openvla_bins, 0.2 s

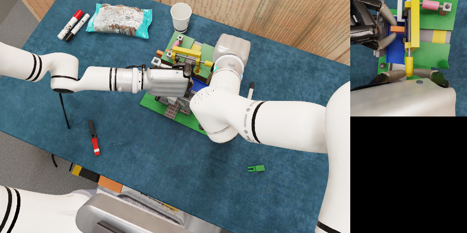R 109 -140 638, -27 26 93, 32 -88 34, 13, tips -4 79 123, -2 117 129, -9 86 77, -27 86 72, -46 90 69. L 19 -131 668, 38 -56 74, 90 41 -16, 10, tips -2 79 131, 0 115 139, 10 86 85, 28 87 81, 46 93 78. Camera 767, 0 -30 -95

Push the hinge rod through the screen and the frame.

130 128 128 128 129 129 0 128 128 128 128 128 128 128 128 128 128 128 128 128 128 128 127 127 129 128 127 128 0 128 128 128 128 128 128 128 128 128 128 128 128 128 128 128
